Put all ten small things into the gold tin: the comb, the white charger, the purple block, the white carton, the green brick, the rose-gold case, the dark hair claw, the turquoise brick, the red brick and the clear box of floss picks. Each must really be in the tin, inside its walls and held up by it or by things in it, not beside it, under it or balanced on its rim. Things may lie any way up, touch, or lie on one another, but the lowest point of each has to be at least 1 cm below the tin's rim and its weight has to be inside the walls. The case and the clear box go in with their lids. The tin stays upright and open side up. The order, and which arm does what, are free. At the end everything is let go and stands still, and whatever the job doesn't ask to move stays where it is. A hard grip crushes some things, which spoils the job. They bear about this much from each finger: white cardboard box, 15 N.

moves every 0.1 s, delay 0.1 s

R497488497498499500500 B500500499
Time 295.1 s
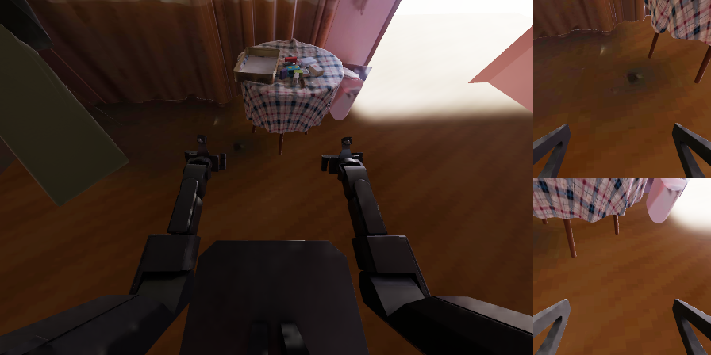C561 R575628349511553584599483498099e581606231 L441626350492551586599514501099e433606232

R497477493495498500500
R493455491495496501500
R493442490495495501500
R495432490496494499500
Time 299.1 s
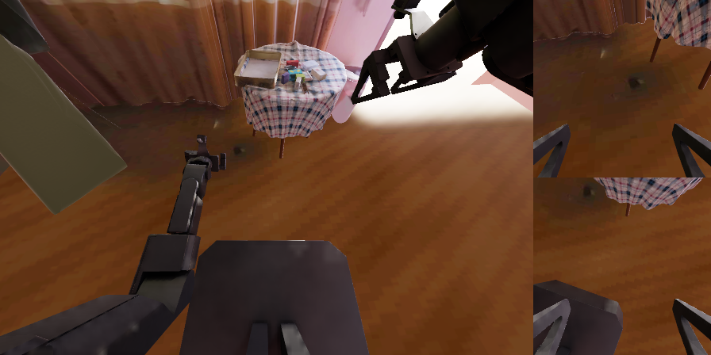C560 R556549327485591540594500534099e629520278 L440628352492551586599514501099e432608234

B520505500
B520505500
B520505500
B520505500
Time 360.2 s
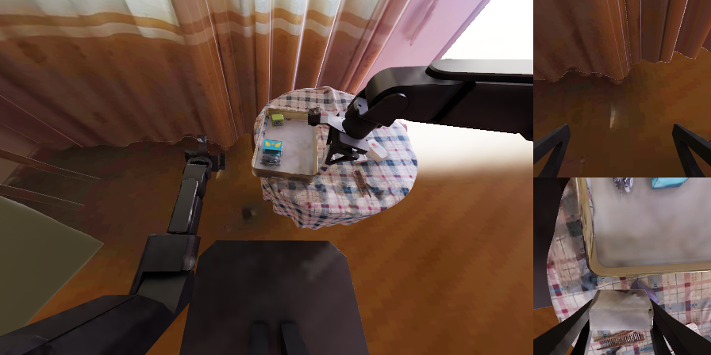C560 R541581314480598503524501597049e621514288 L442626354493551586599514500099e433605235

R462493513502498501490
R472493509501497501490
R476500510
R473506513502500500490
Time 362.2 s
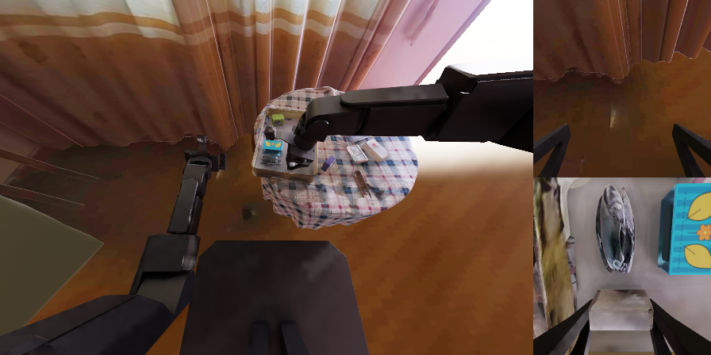C560 R520598321479598503517500598049e602524302 L442626354493551586599514500099e433605235

hold
hold
hold
R500501501500500500514
R500501501500500500509
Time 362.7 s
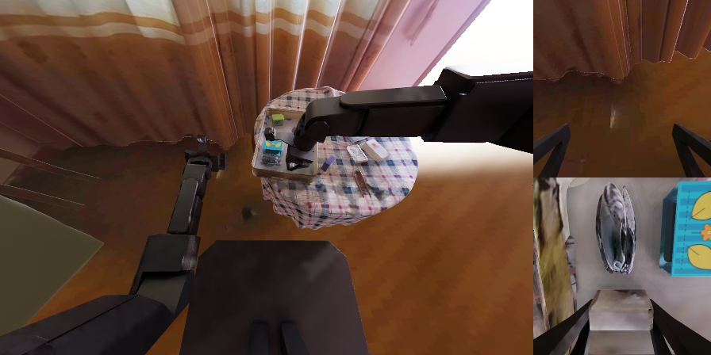C560 R520598321479598503517500599051e602524303 L442626354493551586599514500099e433605235

R501501500500500500506
R500500500
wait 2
R500488500
R500476500
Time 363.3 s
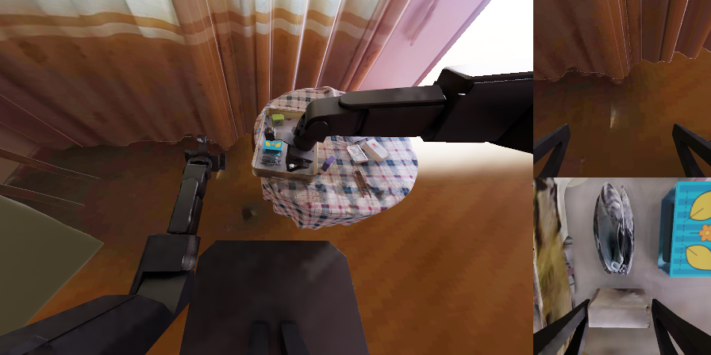C560 R520598321480598503517501598058e602523303 L442626354493551586599514500099e433605235

R503458507502501501500
R506443516504503502500
R516454528505505503500
R525474534504507503500
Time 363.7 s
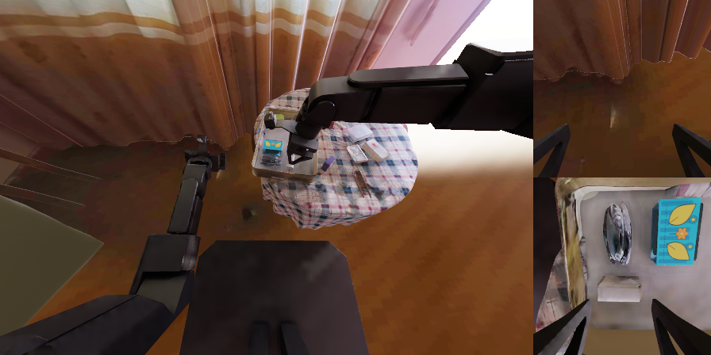C560 R521585323479598503517501598058e604518302 L442626354493551586599514500099e433605235

R530486536502510502500
R522488530503508501500
R521487530503507502500
R523487533503507503500
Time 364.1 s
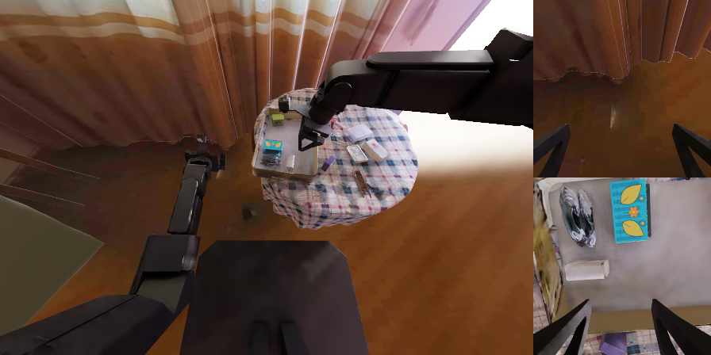C560 R528584331478597504523502597058e608516299 L442626354493551586599514500099e433605235

R531488541503511502500
R526488532503509501500
R523488531503508502500
R524487533503507503500
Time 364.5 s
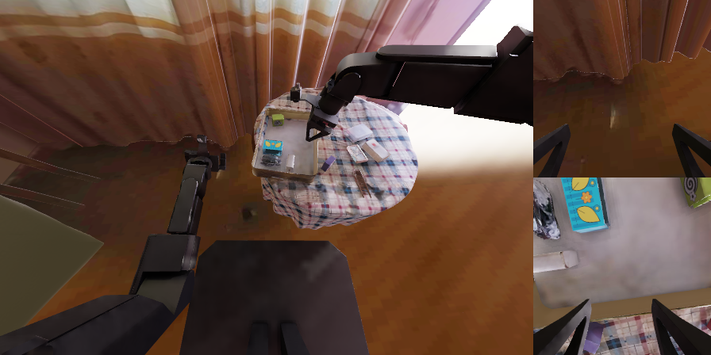C560 R536585341477597506530501595058e610515298 L442626354493551586599514500099e433605235

R531487540503510502500
R526488532503509501500e508500494
R525487531503508502500e507501495
R525489532503508503500
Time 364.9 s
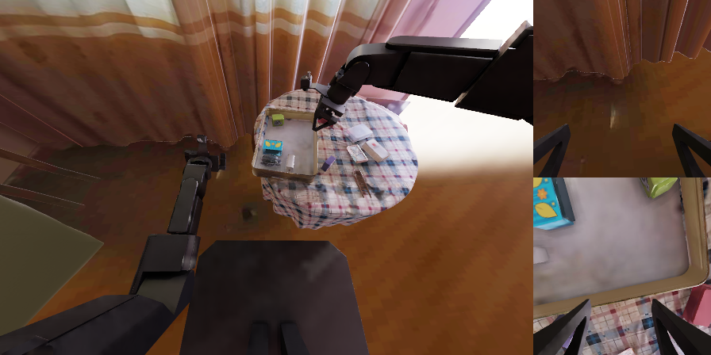C560 R542583350476597509537500593058e611515297 L442626354493551586599514500099e433605235

R533497535502510502500
R525497525501508501500
R523497525501508501500
R522498527501506502500
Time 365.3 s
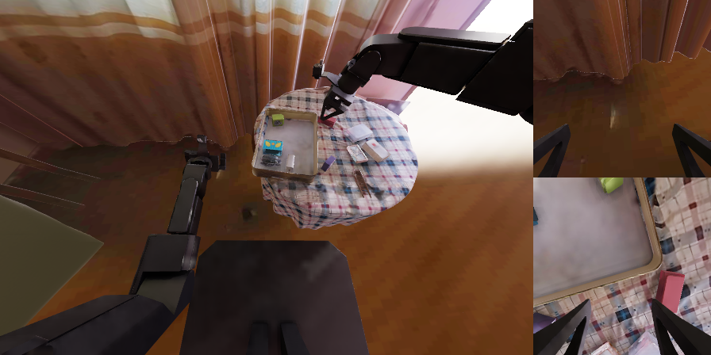C560 R552582361475596513545500589058e610516297 L442626354493551586599514500099e433605235

R524499530501508502500
R518498526501507502500
R511502518501505502500
R508505514501504502500
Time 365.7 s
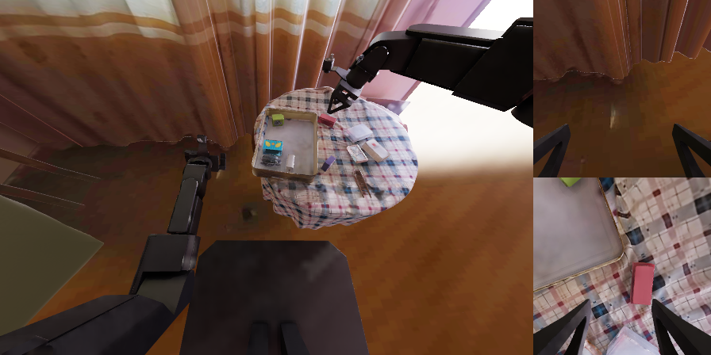C560 R559583369475595516551500586058e609516298 L442626354493551586599514500099e433605235

R505507510501503502500
R505505509501503501500e498509501
R504502507
R501502506501502502500
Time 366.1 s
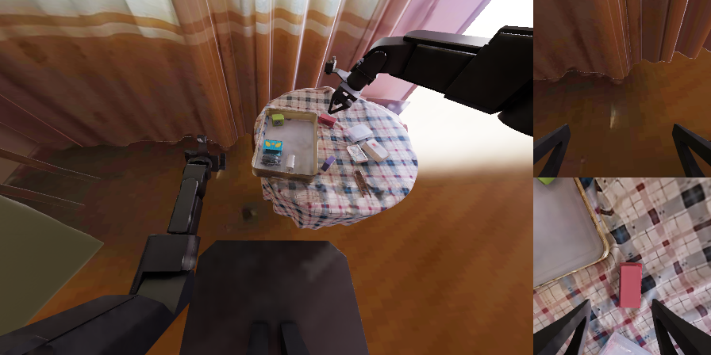C560 R562586373474595517554500584058e608518299 L442626354493551586599514500099e433605235

R502501507
R502501506500502501500
R502501507
R500500504
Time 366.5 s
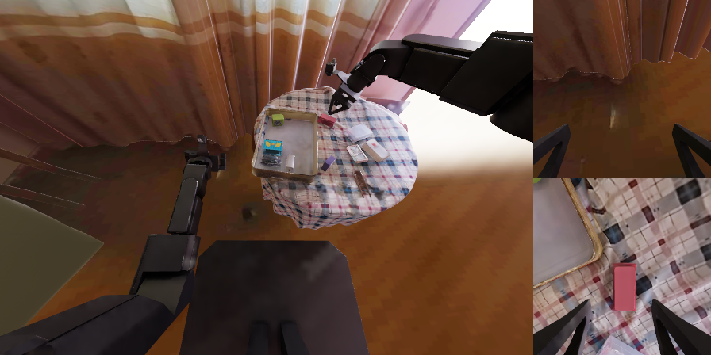C560 R563588375474595517556500583058e607520300 L442626354493551586599514500099e433605235

R500498503
R499497502
R499497502
R499496501
R499496501
R499497501
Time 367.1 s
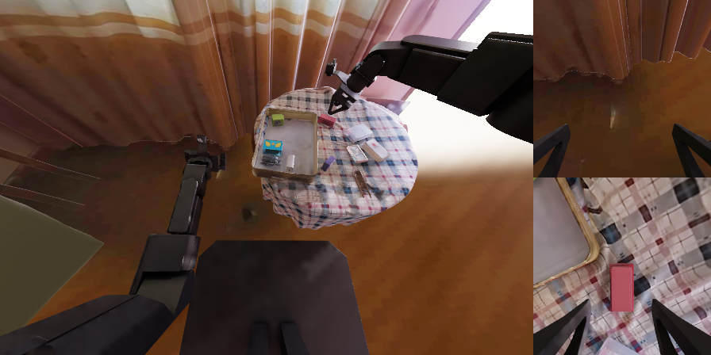C560 R563588375474595518556500583058e606520300 L442626354493551586599514500099e433605235

R499498501
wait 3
R499510500
R498518500
R499522498
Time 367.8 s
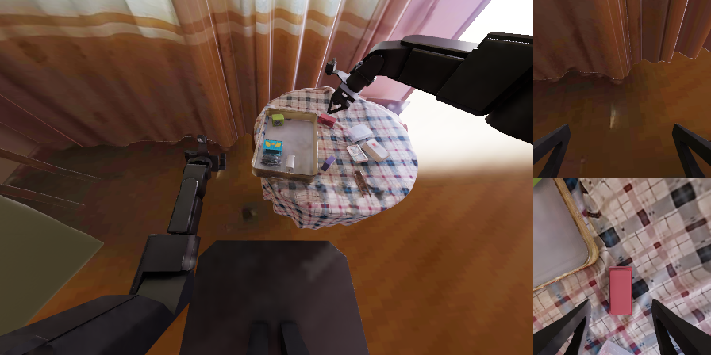C560 R562590376473594519556500583058e606521301 L442626354493551586599514500099e433605235

R500519499
R502514500
R502513500
R503513499
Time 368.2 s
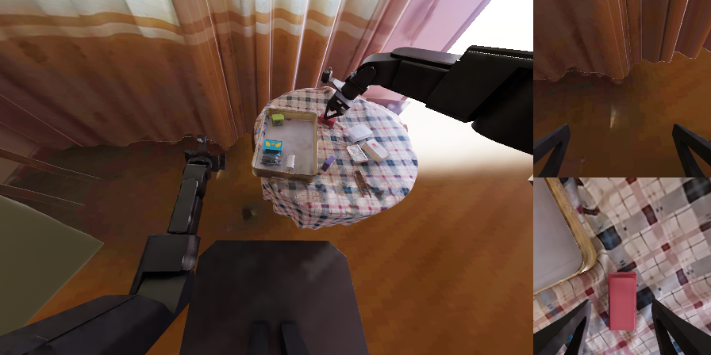C560 R561595376472594519556500583058e604524301 L442626354493551586599514500099e433605235

R502512498
R502509498
R503509498
R503511499
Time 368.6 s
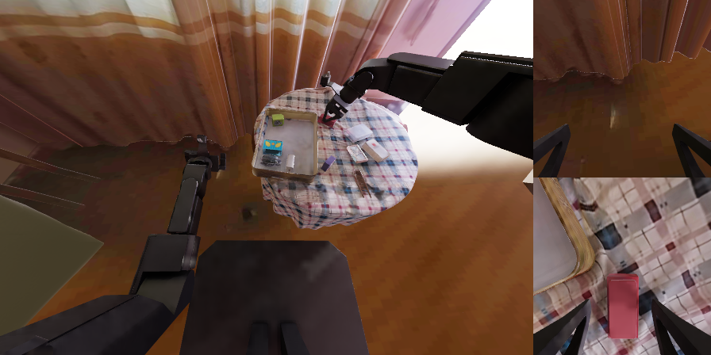C560 R561598376472594519556500583058e603526302 L442626354493551586599514500099e433605235

R503511498
R502509498
R502505498
R502504499
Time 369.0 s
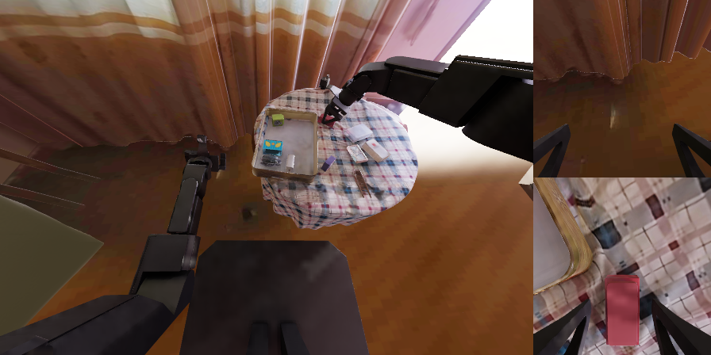C560 R561600376472594519556500583058e603526302 L442626354493551586599514500099e433605235

R502503499
R502503498
R503503498
R501502498
R501501499
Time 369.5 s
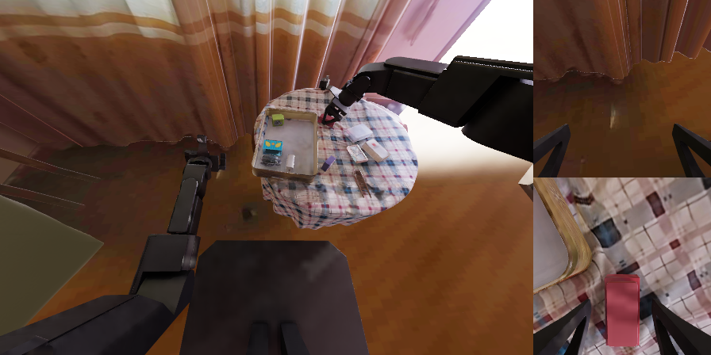C560 R562600376473594518556500583058e603526302 L442626354493551586599514500099e433605235

hold
hold
R501500500501500500460
R501500500501500500460
R501500499500500501475
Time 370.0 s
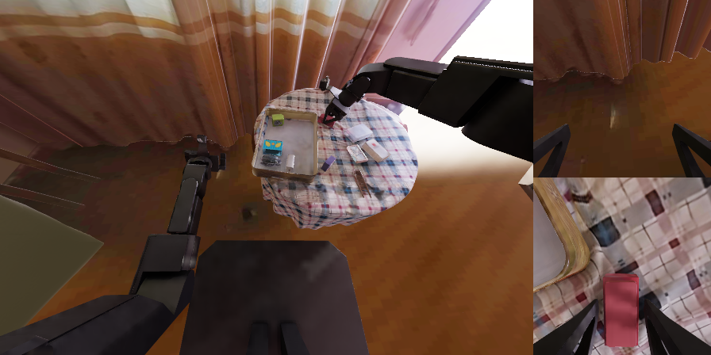C560 R562601376473594519556499583030e603526302 L442626354493551586599514500099e433605235

R500500499500500501488
R501501499500501500488
R500500499500500500488
R500491499
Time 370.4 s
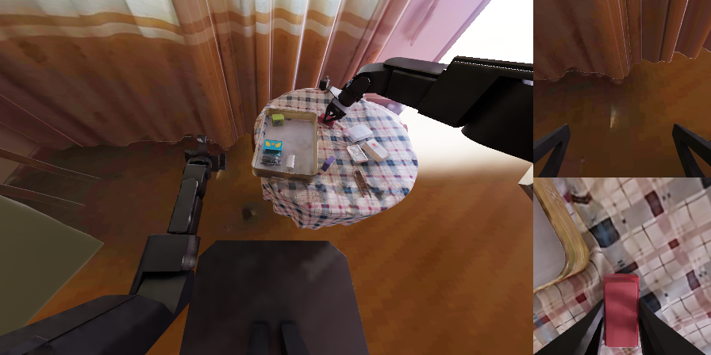C560 R562601376473594519556499583030e603526302 L442626354493551586599514500099e433605235

R502481500
R502459501
R503440504
R490440505505498501490
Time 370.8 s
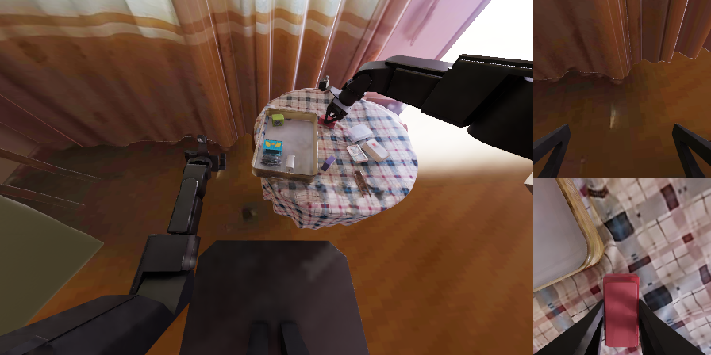C560 R562594373475596514556502583030e604524301 L442626354493551586599514500099e433605235

R476454500505496502490
R466471490502493502490e501495500
R477479494502495501490e500498500
R474484495502496502490
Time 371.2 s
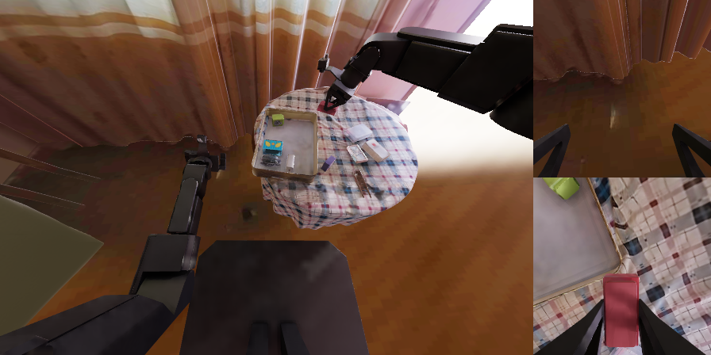C560 R554583371473595516551500586030e606519300 L442626354493551586599514500099e433605235

R470493490501495500490
R459493487501492501490
R464494489501493501490
R465495489501494501490
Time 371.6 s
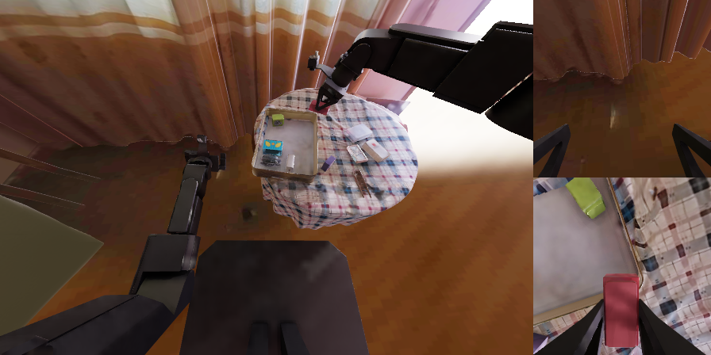C560 R543581367471595515546500589030e605519301 L442626354493551586599514500099e433605235

R466496488501494500490
R460497485500492500490
R465497488500493501490e488507507
R467496488501494501490e488508506
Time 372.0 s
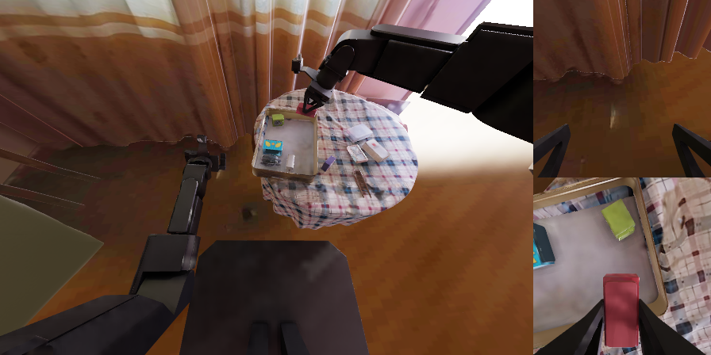C560 R531581362471595512539500592030e601520303 L442626354493551586599514500099e433605235

R466497488501495501490
R459494486501493501490
R465493489501494501490
R469500489501494501490
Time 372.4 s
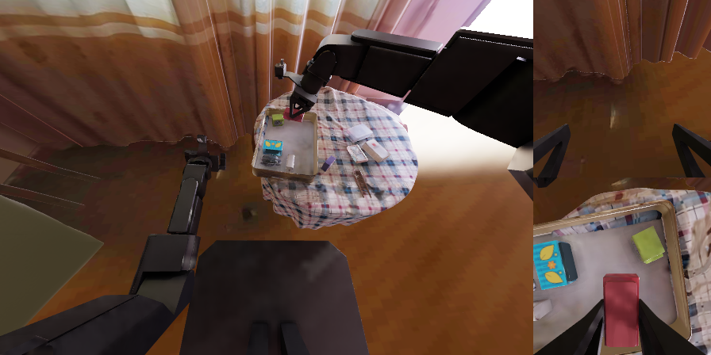C560 R521581358470595511534500594030e596523306 L442626354493551586599514500099e433605235

R470507490501494501490
R463511486500493500490
R470507489500495500490
R484514495500495500490
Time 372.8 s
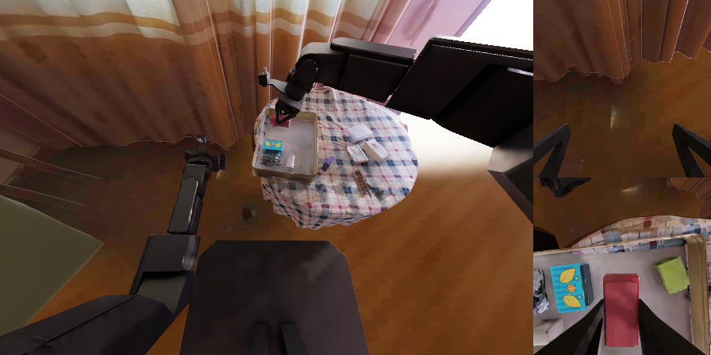C560 R510584354468595509527500596030e591525308 L442626354493551586599514500099e433605235

R497521500501496500490
R499525502500498499490
R498521501499498499490
R496510503
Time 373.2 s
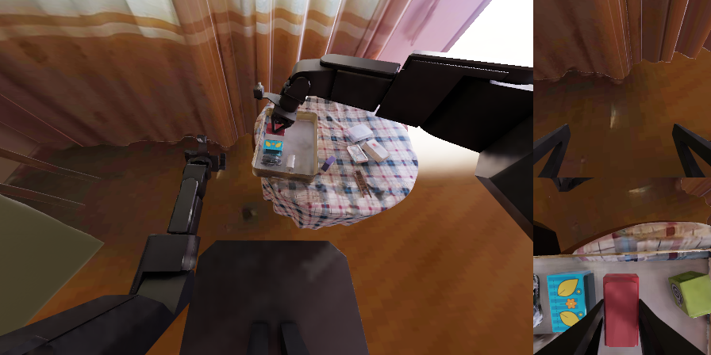C560 R508593352468594506521500598030e588529309 L442626354493551586599514500099e433605235

R497507504501499500490
R498508503
R498509502
R497508502500499499490
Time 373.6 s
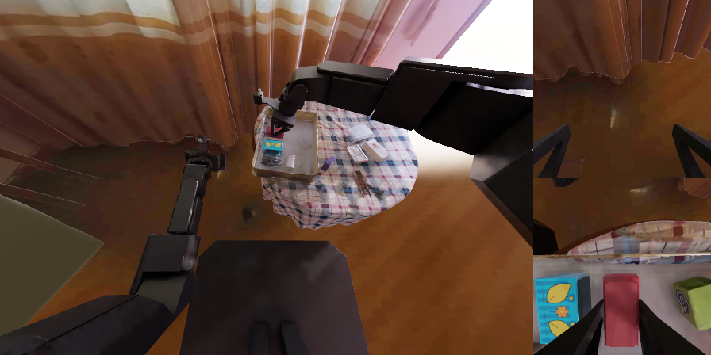C560 R508596353467594507520500598030e587530309 L442626354493551586599514500099e433605235

R497506503
R497506504500499500490e495507500
R498508502e496508500
R497504503
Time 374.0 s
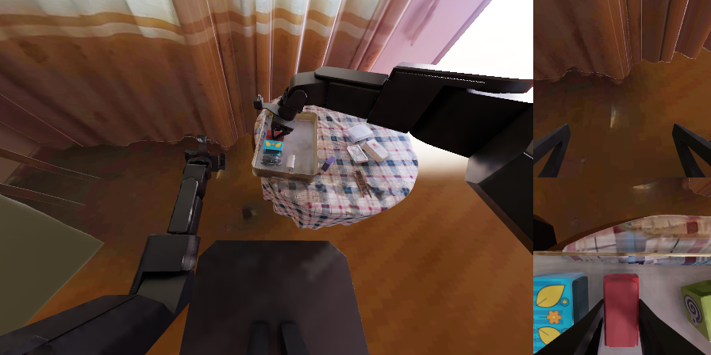C560 R508599352468595505517500599030e586532309 L442626354493551586599514500099e433605235

R497500503
R497500503
R497500503
R497500503
R497500502
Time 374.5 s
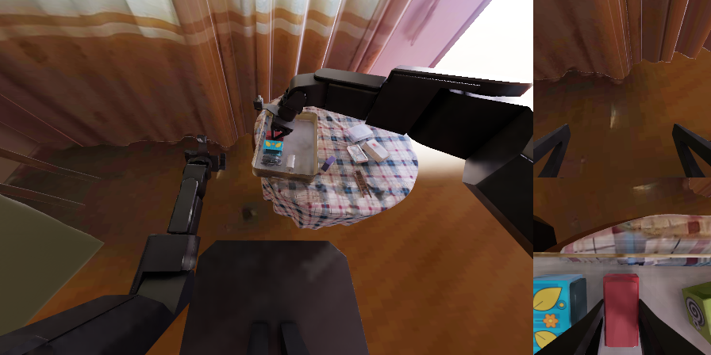C560 R508600353468594505517500599030e585533309 L442626354493551586599514500099e433605235

R498500502
hold
hold
hold
R499500500500500500514
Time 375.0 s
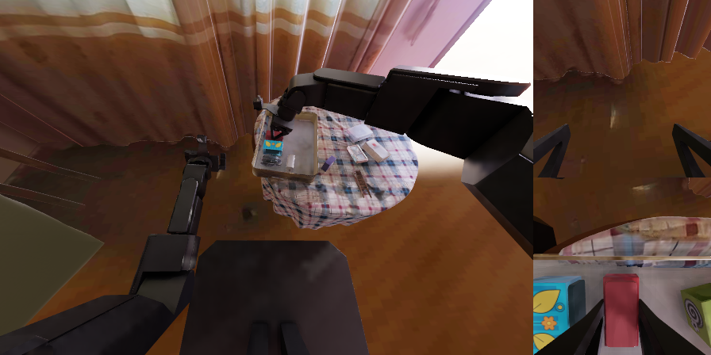C560 R508600353468594505517500599030e585533309 L442626354493551586599514500099e433605235

R499500500500500500509
R499500500500500500506
R499497501
R500497501
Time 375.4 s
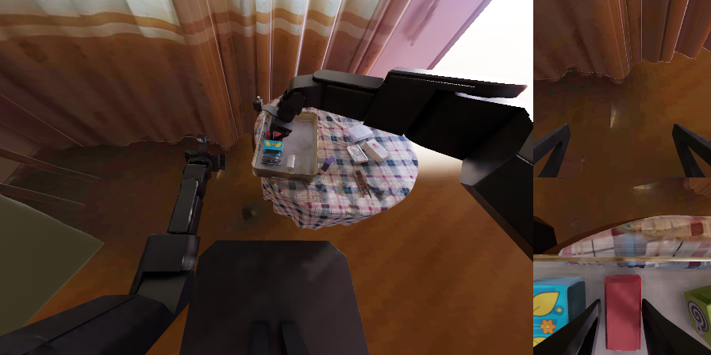C560 R508601353468594505517501599039e585533309 L442626354493551586599514500099e433605235

R500497501
R500485501
R500473501
R502456500501501501500
R505441501503502501500
R520453494503506500500
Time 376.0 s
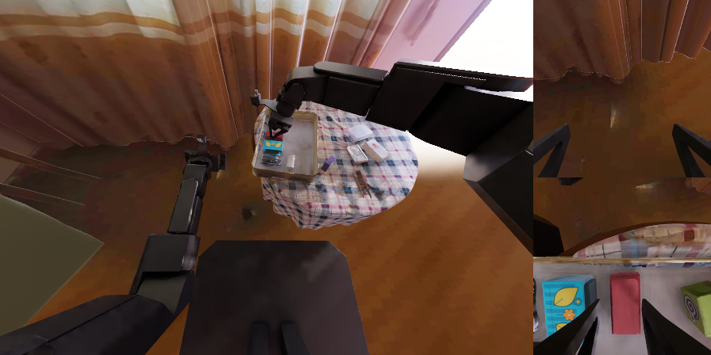C560 R507590351469595504519502598039e588530308 L442626354493551586599514500099e433605235

R532472486502509499500
R536485477499509499500
R522489483499504500500
R520493482500504500516
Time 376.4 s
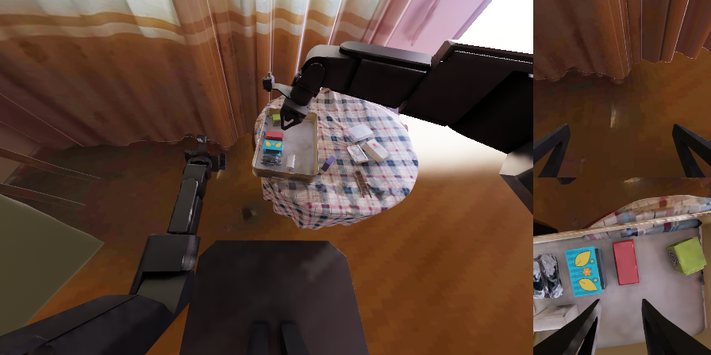C560 R518582347472596509531500595039e599525304 L442626354493551586599514500099e433605235

R527496480500508499516
R537497474499509498510
R527500480498506499500
R522500479499505500500e522491485
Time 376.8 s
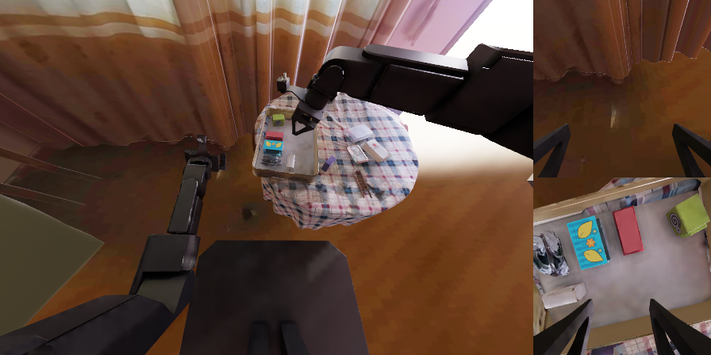C560 R528581340476596512542500591054e608525298 L442626354493551586599514500099e433605235

R527499477499508499500e525489482
R539500473499508496500
R527494484500506498500
R523496483500506499500
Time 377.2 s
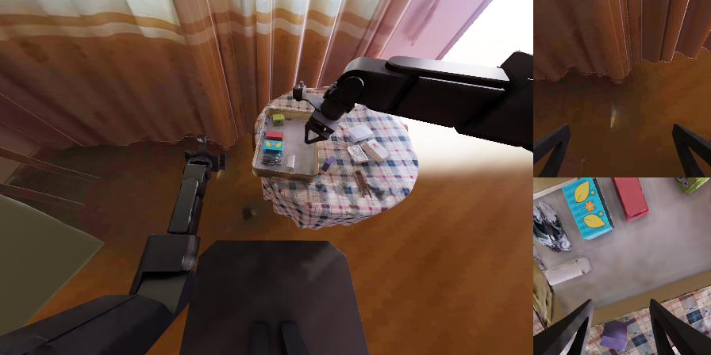C560 R536582334478597512551501586054e616523293 L442626354493551586599514500099e433605235

R526499480500508498500
R532501477499508498500e524489477
R527502480498506498500e520489480
R520504485499504498500
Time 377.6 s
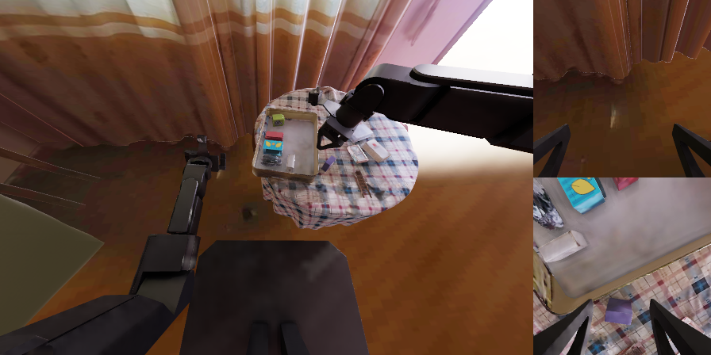C560 R544583327481597514560501580054e622522287 L442626354493551586599514500099e433605235

R513503491501504499500
R513506491500504499500
R512507492499503499500
R511508492498503499500
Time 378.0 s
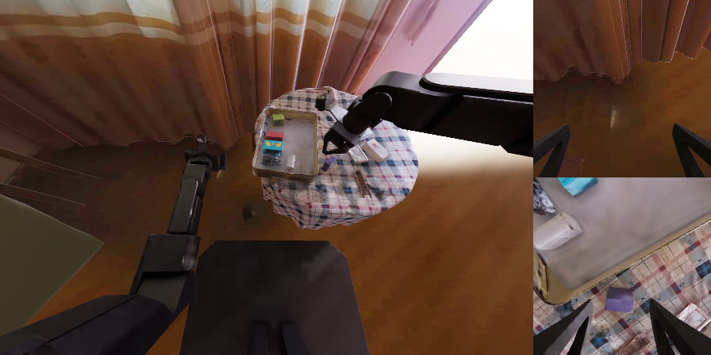C560 R548584325482597515564500577054e625521284 L442626354493551586599514500099e433605235

R510509491498503499500e505496495
R510508491499503499500e505495495
R512506492499503498500
R510501496
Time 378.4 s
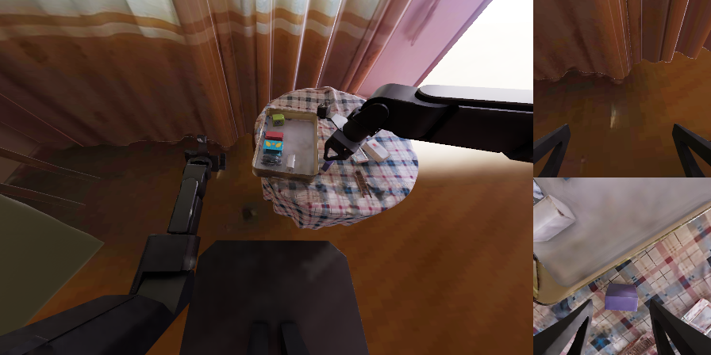C560 R550589322484598514567500574054e626522283 L442626354493551586599514500099e433605235

R508500497
R507499497
R506499497
R506499497
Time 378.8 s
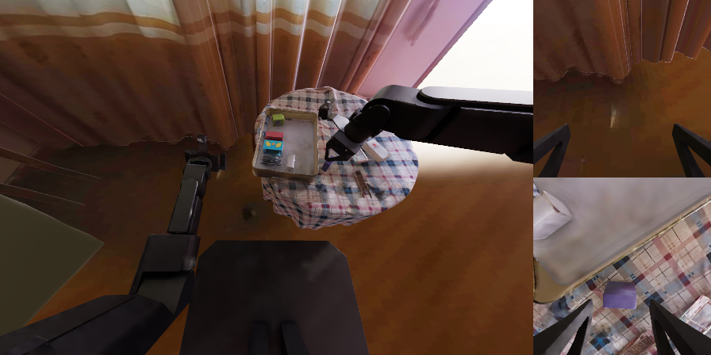C560 R550589322484598514568500574054e626521283 L442626354493551586599514500099e433605235

R506499497
R504499498
R502499499
hold
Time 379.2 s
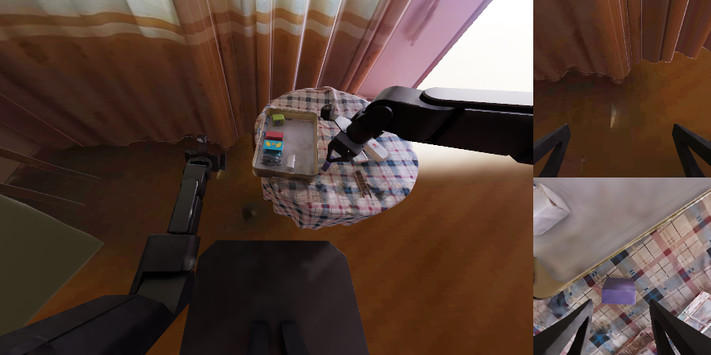C560 R552589321485598514568500573054e627521282 L442626354493551586599514500099e433605235

hold
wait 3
R500498501
hold
hold
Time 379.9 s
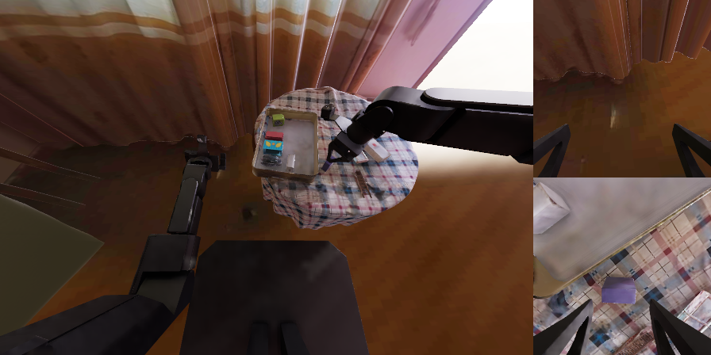C560 R552589321485598514568500573054e627521282 L442626354493551586599514500099e433605235

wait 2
R499508500500502500500
R499515499500504500500
R498519496499503500500
R496521493
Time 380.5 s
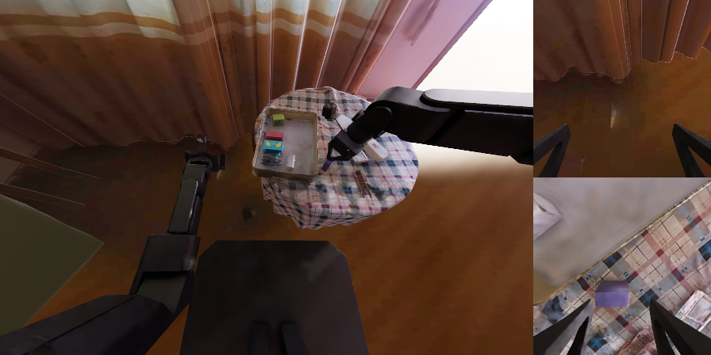C560 R553590323485597517571498570054e627521282 L442626354493551586599514500099e433605235

R497519493
R496516495
R496516496498500500500
R496516496
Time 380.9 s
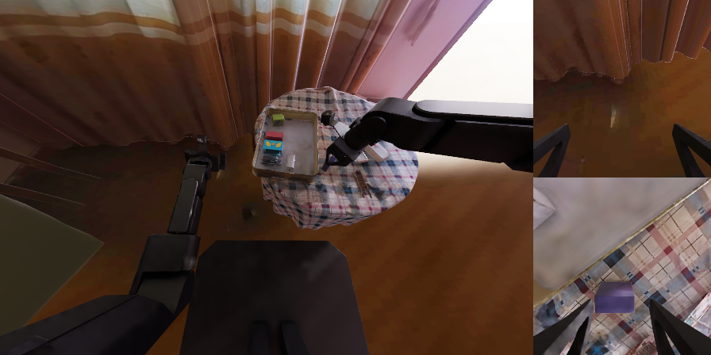C560 R553594321485597517572499570054e627524282 L442626354493551586599514500099e433605235

R496516497
R495516497
R494513498
R494510497
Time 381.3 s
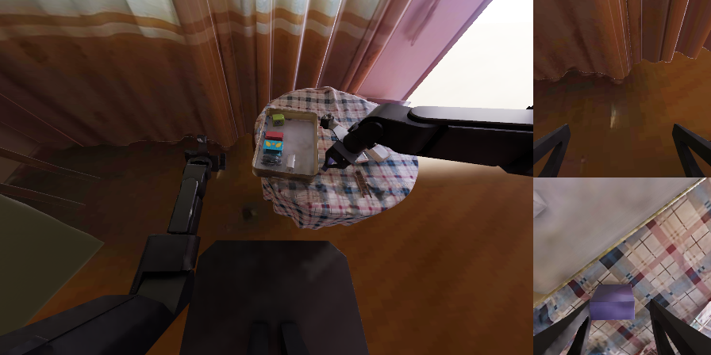C560 R553597321485597517572499569054e626525282 L442626354493551586599514500099e433605235

R494508497
R495508497
R495508497
R495508497
R496506498
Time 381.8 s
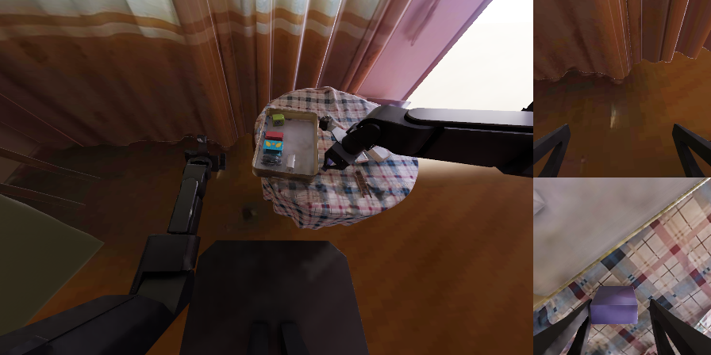C560 R552598321485598516572500569054e626526282 L442626354493551586599514500099e433605235

R498503500
hold
hold
hold
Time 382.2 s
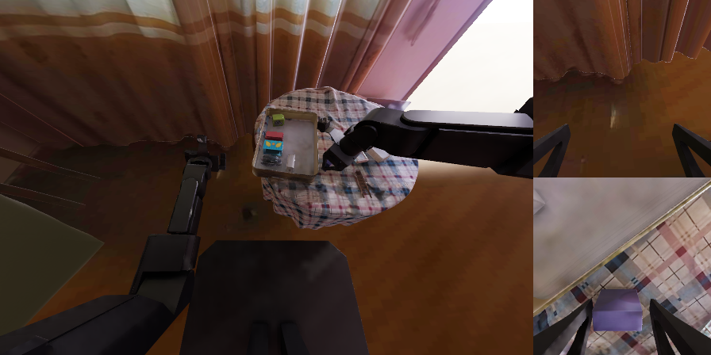C560 R552599321485598515572500570054e625527283 L442626354493551586599514500099e433605235

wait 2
R500500500500501500470
R500500499500501500470
R499499499500500500483
R499499499500499500488
